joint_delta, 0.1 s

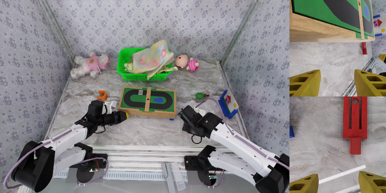R joints 42 51 39 -65 20 56, 156 -242 99, 40 -13 -91, -29 -96 1, 44. L joints -22 58 15 5 40 -43, 211 113 91, 36 -80 -47, -14 -55 82, 40. Camera -171 -8 869, 56 2 -83, 3 -100 -1

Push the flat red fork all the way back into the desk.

R500478454515531537501 L500500500500500500499
